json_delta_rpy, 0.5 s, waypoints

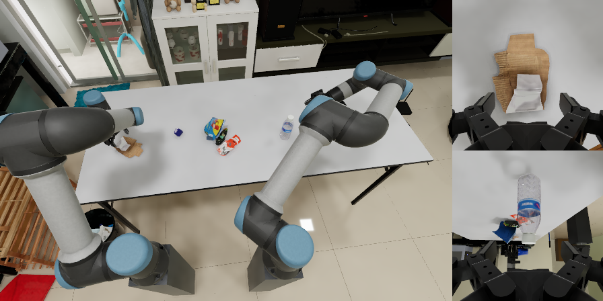R 652 -484 946, -20 84 -50, -97 -23 0, 85. L 589 475 848, 0 -1 -100, -86 51 -1, 85. Camera -147 -41 1812, 55 -2 -83, -4 -100 -1

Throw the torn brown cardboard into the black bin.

{"right": {"position": {"x": -0.1, "y": 0.0, "z": 0.0}}, "left": {"position": {"x": 2.6, "y": 6.4, "z": -29.1}, "rotation": {"roll": 0.0, "pitch": 0.1, "yaw": 0.0}}}
